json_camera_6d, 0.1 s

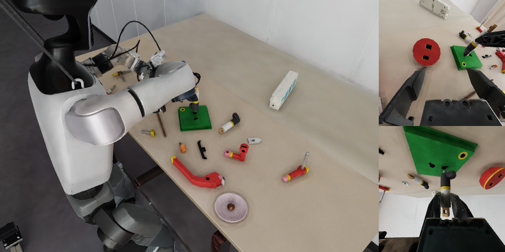R 15 -92 889, 68 32 66, -37 -63 68, 19. L -61 -134 983, 84 52 16, -10 44 -89, 81. Camera 624, 0 -73 -69
{"right": {"position": [0.015, -0.092, 0.889], "rotation": [-0.636, 0.709, 0.305, -0.373, -0.628, 0.683], "gripper": 0.019}, "left": {"position": [-0.061, -0.134, 0.983], "rotation": [0.533, -0.734, -0.421, -0.098, 0.440, -0.892], "gripper": 0.081}}

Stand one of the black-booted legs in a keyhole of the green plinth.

{"right": {"position": [0.013, -0.087, 0.890], "rotation": [-0.642, 0.708, 0.295, -0.369, -0.622, 0.690], "gripper": 0.006}, "left": {"position": [-0.061, -0.134, 0.983], "rotation": [0.532, -0.735, -0.420, -0.098, 0.439, -0.893], "gripper": 0.081}}
